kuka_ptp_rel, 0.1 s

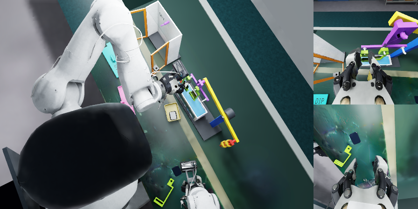R joints 48 -45 -80 -126 -10 -2 22, 283 -230 107, 9 24 -97, 95 -32 0, 50. L joints -36 -67 60 -130 -93 36 71, 457 175 256, 90 6 -44, 6 -100 -1, 19. Camera 187 -75 1213, 10 21 -97, 90 -45 0

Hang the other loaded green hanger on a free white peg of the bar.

R: GRIP(49.1)
L: PTP_REL {A1 -0.12, A2 -0.09, A3 0.09, A4 0.50, A5 0.32, A6 -0.12, A7 -0.63}
L: GRIP(0.0)
